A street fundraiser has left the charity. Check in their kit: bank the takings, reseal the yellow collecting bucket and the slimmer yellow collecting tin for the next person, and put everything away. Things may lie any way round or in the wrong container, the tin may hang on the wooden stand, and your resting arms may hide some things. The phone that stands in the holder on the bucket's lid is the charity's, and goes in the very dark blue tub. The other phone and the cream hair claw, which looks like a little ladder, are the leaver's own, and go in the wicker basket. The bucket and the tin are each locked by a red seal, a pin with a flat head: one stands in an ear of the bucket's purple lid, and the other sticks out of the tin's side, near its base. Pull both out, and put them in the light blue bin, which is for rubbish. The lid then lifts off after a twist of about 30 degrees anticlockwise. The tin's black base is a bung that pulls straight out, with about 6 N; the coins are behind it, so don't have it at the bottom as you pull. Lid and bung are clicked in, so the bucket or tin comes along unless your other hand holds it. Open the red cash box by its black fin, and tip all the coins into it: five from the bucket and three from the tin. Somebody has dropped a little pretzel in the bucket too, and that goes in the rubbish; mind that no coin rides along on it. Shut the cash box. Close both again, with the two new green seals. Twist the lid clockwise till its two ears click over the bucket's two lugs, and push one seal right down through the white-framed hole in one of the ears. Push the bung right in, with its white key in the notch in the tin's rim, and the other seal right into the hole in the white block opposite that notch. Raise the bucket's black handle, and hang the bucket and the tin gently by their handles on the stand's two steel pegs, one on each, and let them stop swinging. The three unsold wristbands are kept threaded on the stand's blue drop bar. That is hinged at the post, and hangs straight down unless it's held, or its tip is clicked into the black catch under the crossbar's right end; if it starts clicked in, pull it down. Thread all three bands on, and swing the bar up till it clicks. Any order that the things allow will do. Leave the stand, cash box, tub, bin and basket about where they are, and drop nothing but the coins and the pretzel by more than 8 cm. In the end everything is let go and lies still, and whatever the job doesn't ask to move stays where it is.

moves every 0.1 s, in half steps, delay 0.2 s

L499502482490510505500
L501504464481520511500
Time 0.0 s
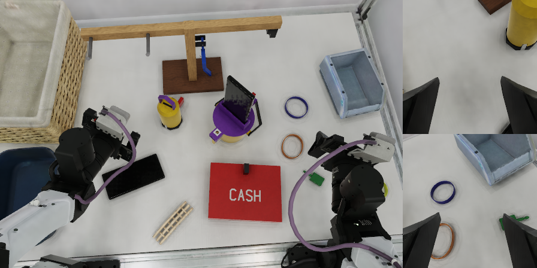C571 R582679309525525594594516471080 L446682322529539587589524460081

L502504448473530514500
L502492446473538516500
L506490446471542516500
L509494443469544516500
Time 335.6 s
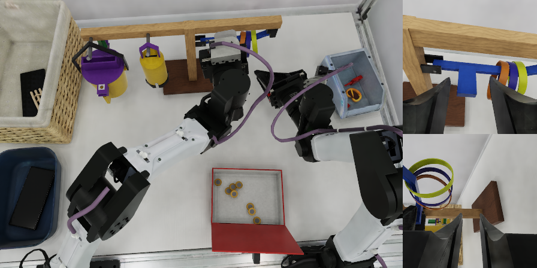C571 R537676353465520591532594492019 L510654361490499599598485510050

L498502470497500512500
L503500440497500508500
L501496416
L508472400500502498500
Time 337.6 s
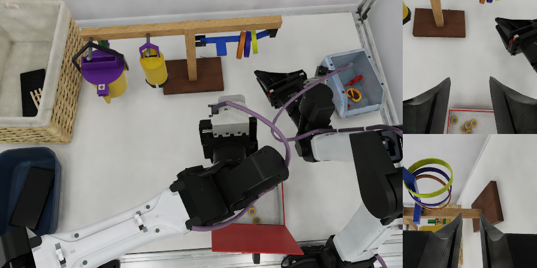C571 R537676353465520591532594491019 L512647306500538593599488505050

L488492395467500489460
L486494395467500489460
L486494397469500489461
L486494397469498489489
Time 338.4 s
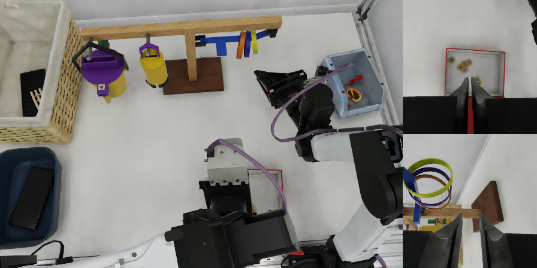C571 R537676353465520591532594491019 L513648278508561579598483503000

L488496399469498489500
L488498399469498489500
L490498401469498489500
L489500407469496491500
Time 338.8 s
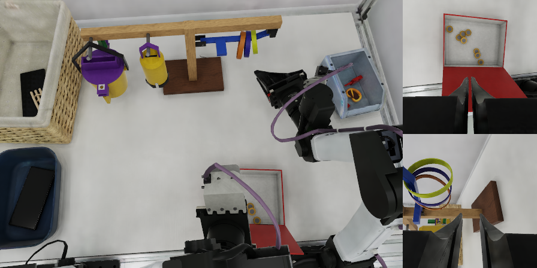C571 R537676353465520591532594491019 L513650261512573567598480504000

L490498431477496492500
L489498441478494494500
L490496449482496495500
L490498453484496495500
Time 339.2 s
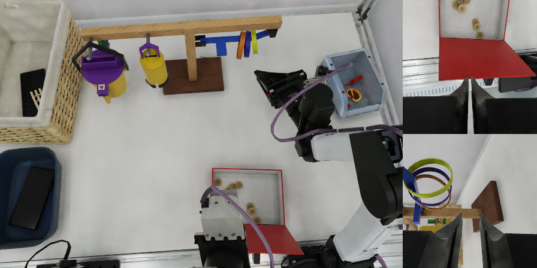C571 R537676353465520591532594491019 L513651249516580558597478504000

L489498457486496497500
L487498465488496497500
L486500471490496499500
L486500475492496499500
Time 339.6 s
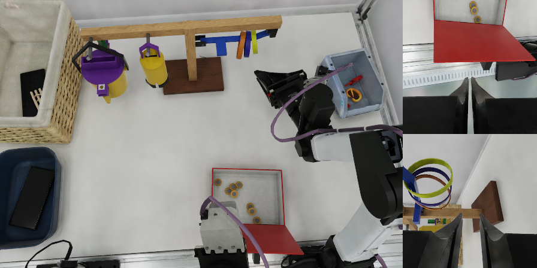C571 R537676353465520591532594491019 L514652242519584552596474506000

L484502475492496499500
L484504477492498501500
L482504476492498501500
L483504485494498504500
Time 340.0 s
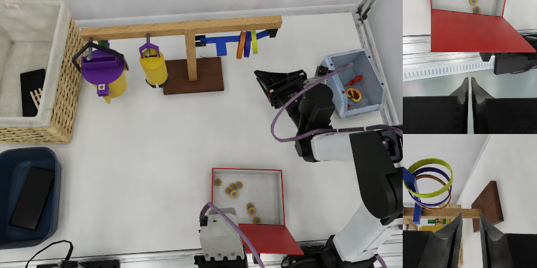C571 R537676353465520591532594491019 L514652238520585548596473507000

L483504489496496504500
L482504495
L482504497
L482504497
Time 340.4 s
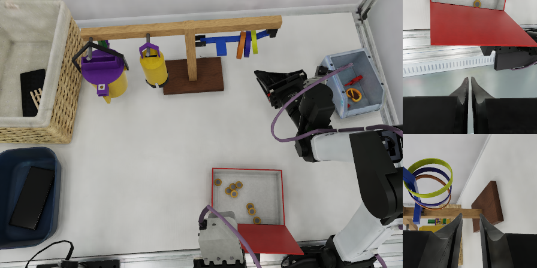C571 R537676353465520591532594491019 L514652236521586546596473507000

L482504497
L484502497
L488500497
L494500500
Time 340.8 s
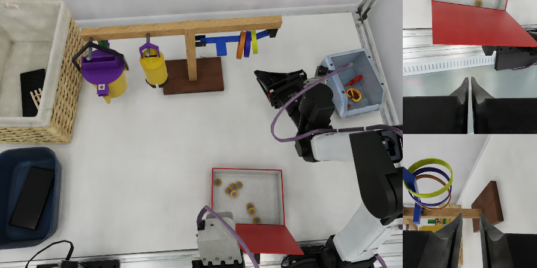C571 R537676353465520591532594491019 L514652236520586546596473508000

hold
hold
hold
hold
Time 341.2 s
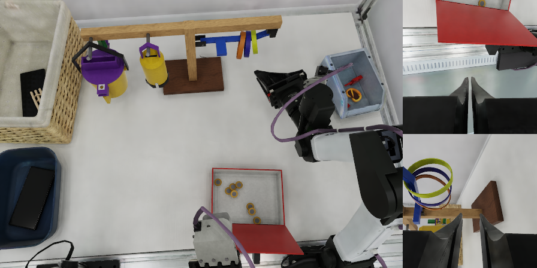C571 R537676353465520591532594491019 L512652236519587546596474509000

L500528500502502502500
L500554500
L507572509
L525568518
L538548531501502490500
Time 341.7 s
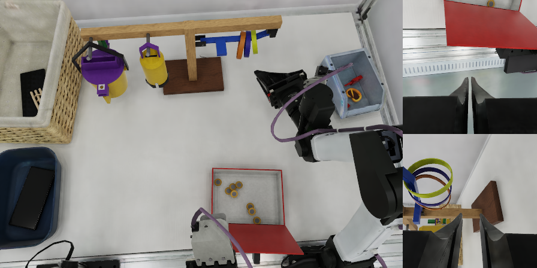C571 R537676353465520591532594491019 L509658236514587546597479509000

L541536541501502488500
L535510559501502490500
L529492567501504492500
L524478578502504496500
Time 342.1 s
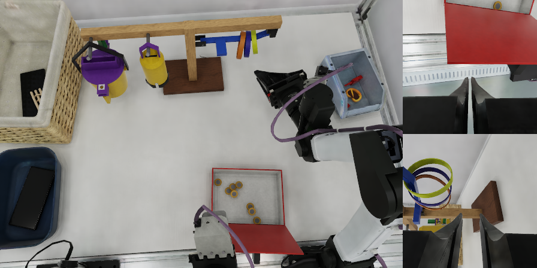C571 R537676353465520591532594491019 L511666239515587546597478510000

L523470586502506496500
L524468598504506494500
L525474608504506494500
L525488608504506494500
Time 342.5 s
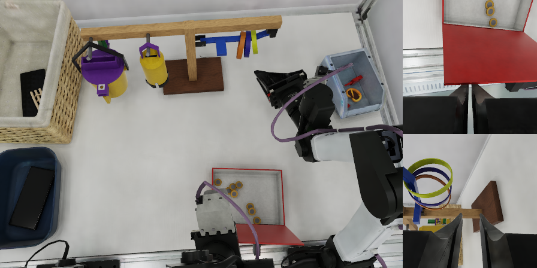C571 R537676353465520591532594491019 L511665249515588545597478511000

L527500609504506496500
L530516607506508496500
L532528605506508496500
L532540599506508496500
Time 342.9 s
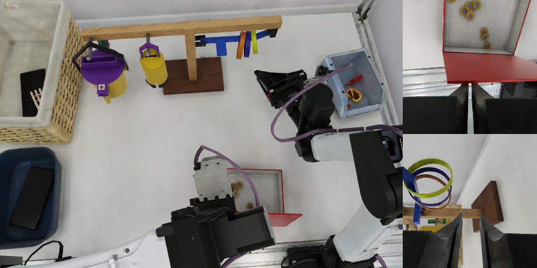C571 R537676353465520591532594491019 L511664263515588545597477512000

L532548595504508494500
L531564589504508494500
L527572582504506494500
L525560562506506495500
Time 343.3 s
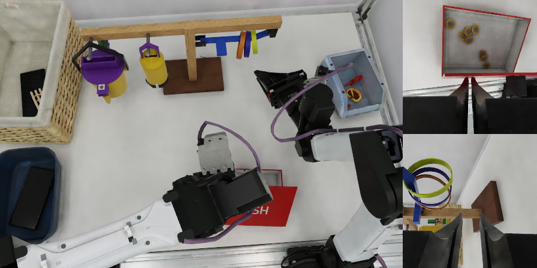C571 R537676353465520591532594491019 L512669275515588545597478511000

L524556550506506496500
L523552540504506494500
L521552540504504496500
L515544535
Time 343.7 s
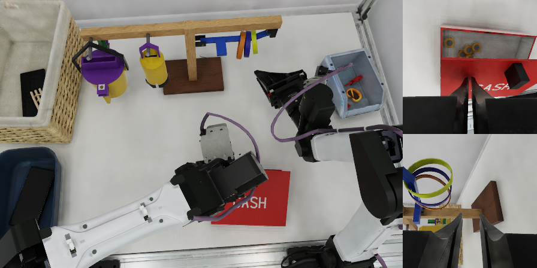C571 R537676353465520591532594491019 L513677282516588545597477510000

L513540533
L514536529
L512536529
L510536527
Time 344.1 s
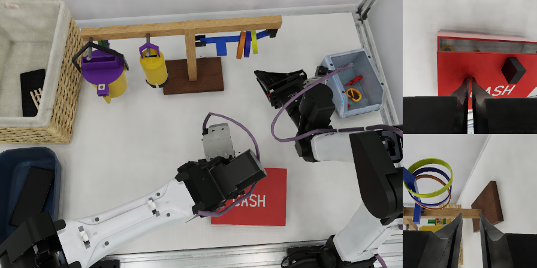C571 R537676353465520591532594491019 L514682284516588545597477509000

L510536527
L510534525
L508536525
L508536525
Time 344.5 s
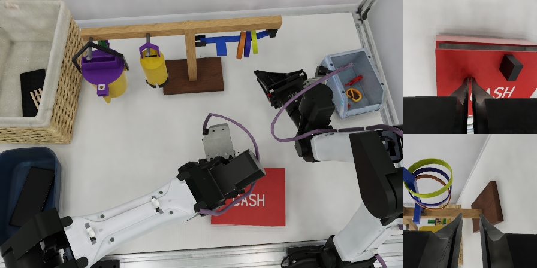C571 R537676353465520591532594491019 L514685285517587545597477509000

L506530523
L506524523
L506520521
L506518521
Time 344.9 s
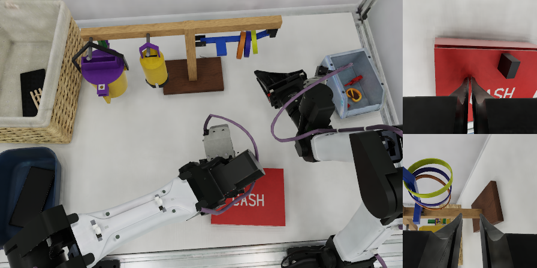C571 R537676353465520591532594491019 L515687285517587545597476509000

L506518521
L505516516
L503510510
L504504506
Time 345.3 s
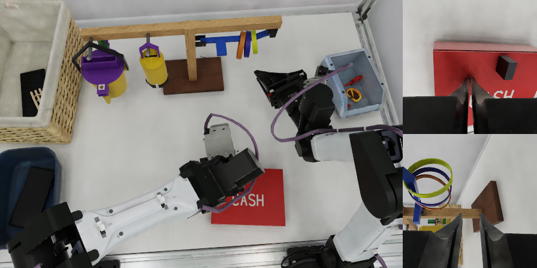C571 R537676353465520591532594491019 L515689287517587546597476509000

L500504502
hold
L498504500
L498504498
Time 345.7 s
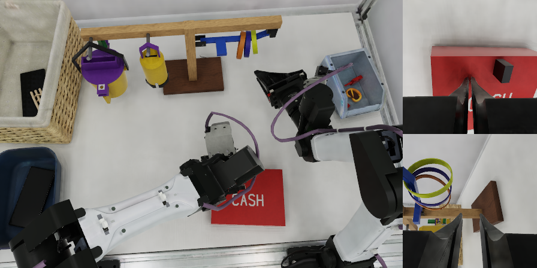C571 R537676353465520591532594491019 L516689288518587546597475508000

L498504498
L498502498
L498502498
L498502498
L498502498
L498502500
L498502500
L494482500
L492460499
L481436490500500500540
L469412483500500500540
L464390479502500496533
L454376474502500494500
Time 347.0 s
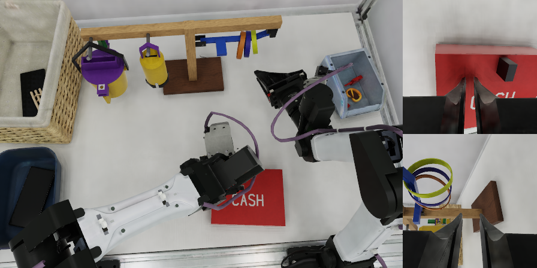C571 R537676353465520591532594491019 L514688287516588545597478508022

L471388484505500490500
L487410493507500489500
L498438500505500490500
L502454500505500492500
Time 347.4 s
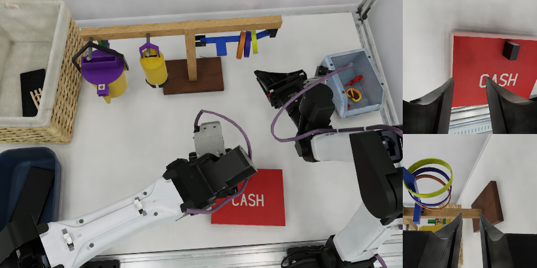C571 R537676353465520591532594491019 L508679284515589544598480508040

L504454502505500490500
L508452505507500489500
L508454505507500489500
L508460505507500491500
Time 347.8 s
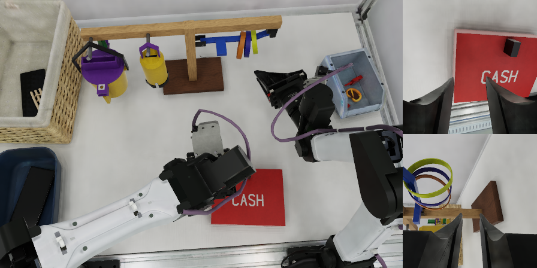C571 R537676353465520591532594491019 L507677283514589544598481508040

L506474502505500492500
L502494502
L498508500
L498510500
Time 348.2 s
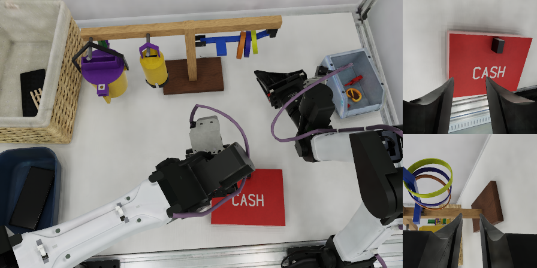C571 R537676353465520591532594491019 L508671284519586547596475508040

L498510500
L498510498
L498510500
L498510500
L498510500
L498508500
L500508500
L500506500
L500506500
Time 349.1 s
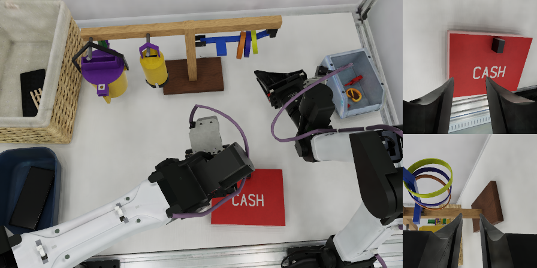C571 R537676353465520591532594491019 L508671284519587546597475508040

L500506500
L500504500
hold
hold
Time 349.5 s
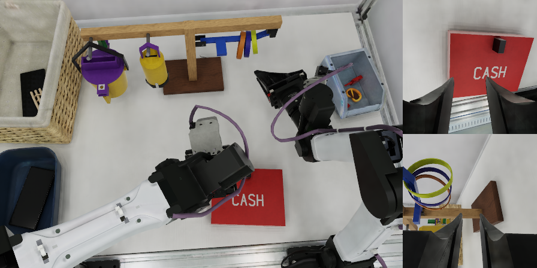C571 R537676353465520591532594491019 L508672284519587546597475508040

hold
hold
hold
hold
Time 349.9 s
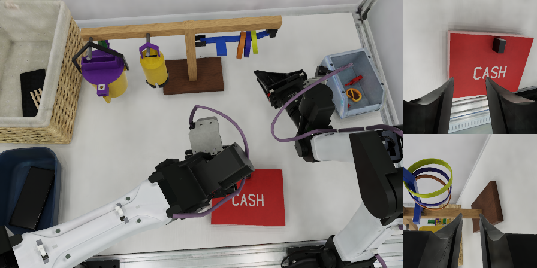C571 R537676353465520591532594491019 L508672284519587546597475508040

hold
hold
hold
hold
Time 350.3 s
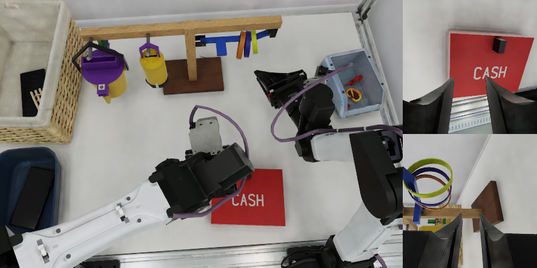C571 R537676353465520591532594491019 L508672284518587546597475508040

hold
hold
hold
hold
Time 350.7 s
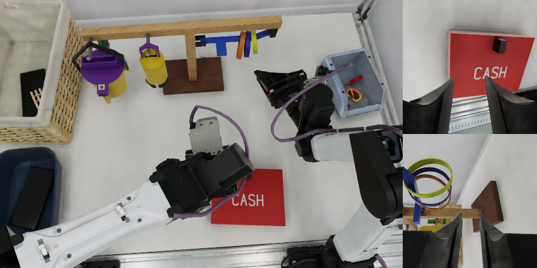C571 R537676353465520591532594491019 L508672284518587546597475508040

done
